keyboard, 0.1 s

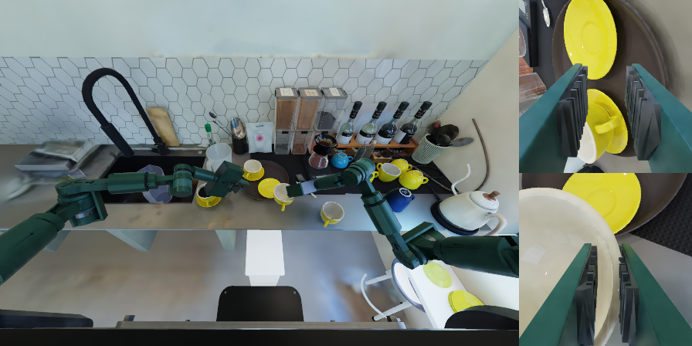R 138 619 443, -40 81 43, 88 21 42, 11. L -70 634 482, 62 71 32, -63 70 -33, 23. Base. Camera 747, 0 75 66, 100 0 0

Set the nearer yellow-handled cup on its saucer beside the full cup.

R> d2 r1 s6 q2 x11 L> d7 f13 w5 x1
